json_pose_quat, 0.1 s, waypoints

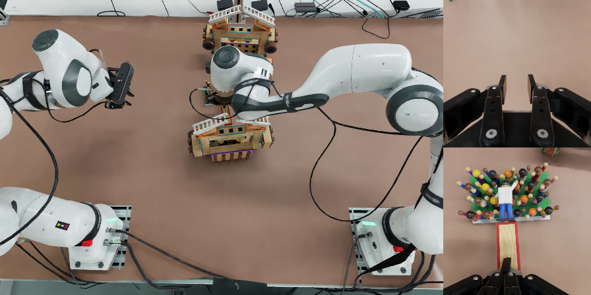R 452 59 106, 14 2 -99, 8 -100 -1, 0. L 418 399 209, 10 -21 -97, -96 25 -16, 31. Camera -49 58 1044, 33 1 -95, 1 -100 -1
{"right": {"position": [0.452, 0.059, 0.106], "rotation": [0.006, -0.997, -0.041, -0.072], "gripper": 0.000}, "left": {"position": [0.418, 0.399, 0.209], "rotation": [0.024, 0.602, -0.789, 0.117], "gripper": 0.031}}

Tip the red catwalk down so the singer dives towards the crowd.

{"right": {"position": [0.456, 0.059, 0.102], "rotation": [0.006, -0.995, -0.043, -0.086]}, "left": {"position": [0.418, 0.398, 0.209], "rotation": [0.025, 0.604, -0.788, 0.118]}}
